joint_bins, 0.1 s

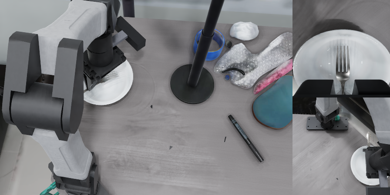R joints 39 98 63 -59 -3 39, 163 181 51, -9 0 -100, 0 -100 0, 4. Camera 35 -182 791, 27 30 -92, 75 -66 0

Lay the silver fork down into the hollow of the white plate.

128 127 128 127 128 128 81
